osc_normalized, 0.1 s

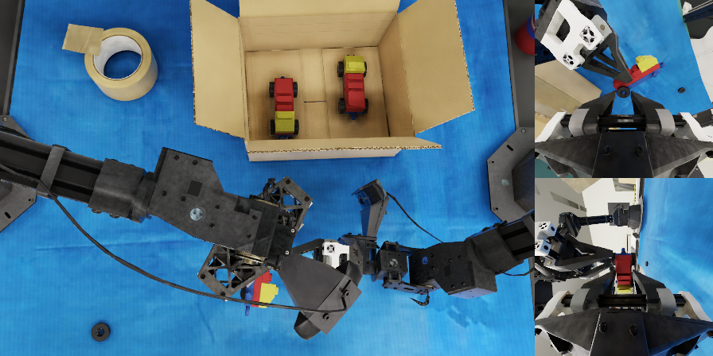R -133 -8 138, 6 100 -2, 1 -2 -100, 31. L -111 15 169, 3 0 -100, -76 65 -2, 27. Camera -162 14 789, 21 -2 -98, 2 -100 2

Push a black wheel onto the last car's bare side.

[0.000, 0.000, 0.000, 0.000, 0.000, 0.000, 0.39, 0.000, 0.000, 0.000, 0.000, 0.000, 0.000, 0.43]
